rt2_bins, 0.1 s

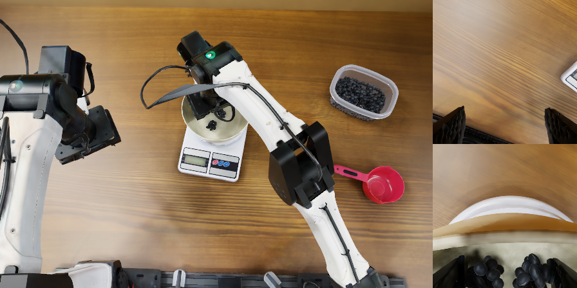R 424 51 56, 11 5 -99, 46 -89 0, 56. L 262 269 213, 6 3 -100, 44 -90 0, 60. Camera 53 28 862, 32 1 -95, 2 -100 0

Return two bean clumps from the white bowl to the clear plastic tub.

0 128 128 128 128 128 128 123 128 128 128 128 128 128 88
